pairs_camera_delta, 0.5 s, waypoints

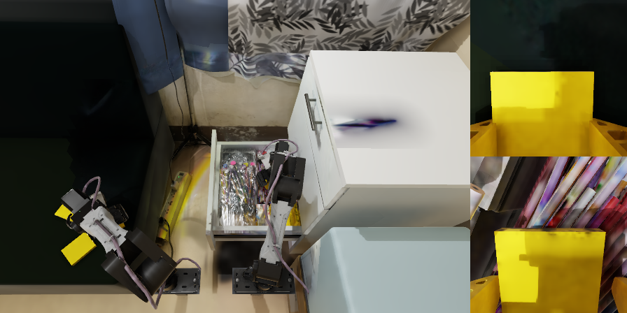R 158 99 1205, -14 35 93, 87 -40 28, 80. L -429 225 887, -21 28 94, 81 -49 33, 60. Camera 1299, 2 -54 -84

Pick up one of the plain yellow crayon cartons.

R: position x=-1 y=+3 z=+0 rotation rx=-0.5 ry=+0.1 rz=+0.1 grip=-32 | L: position x=-2 y=-17 z=-27 rotation rx=+1.6 ry=-1.8 rz=+1.8 grip=-12
